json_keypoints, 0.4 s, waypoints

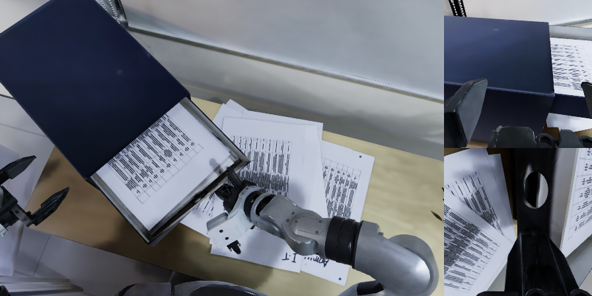R 222 63 231, 28 64 -72, 41 60 69, 0. L 165 352 315, 84 -47 -26, -49 -87 1, 81. Camera 73 23 957, 30 7 -95, 21 -98 0
{"right": {"points": [188.3, -13.9, 316.4, 217.5, 57.0, 223.6, 225.7, 68.9, 237.4]}, "left": {"points": [64.6, 408.7, 346.6, 140.6, 307.6, 315.6, 190.2, 396.0, 314.5]}}

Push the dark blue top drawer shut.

{"right": {"points": [203.7, 6.0, 315.0, 233.8, 78.2, 223.4, 242.1, 89.8, 237.5]}, "left": {"points": [64.7, 408.4, 346.6, 140.7, 307.3, 315.5, 190.2, 395.7, 314.3]}}
